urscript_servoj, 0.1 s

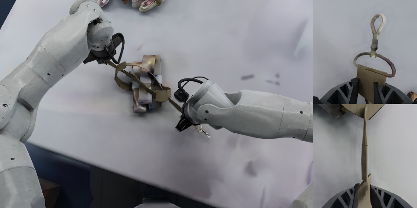R joints -3 -39 -19 -123 124 52 -48, 308 -110 63, 10 10 -99, 72 -70 0, 12. L joints 16 -59 -6 -67 -160 18 81, 508 172 64, 5 4 -100, 57 -82 0, 12. Camera 149 3 869, 24 -1 -97, 0 -100 0
servoj([-0.0608, -0.6722, -0.3330, -2.1509, 2.1664, 0.9147, -0.8418]) # right
rq_move(218) # right
servoj([0.2739, -1.0320, -0.1097, -1.1677, -2.7968, 0.3205, 1.4224]) # left
rq_move(215) # left

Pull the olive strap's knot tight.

servoj([-0.0063, -0.6241, -0.3598, -2.1236, 1.9910, 1.0145, -0.6321]) # right
rq_move(255) # right
servoj([0.2738, -0.9518, -0.1157, -1.2951, -2.7906, 0.2157, 1.4440]) # left
rq_move(255) # left
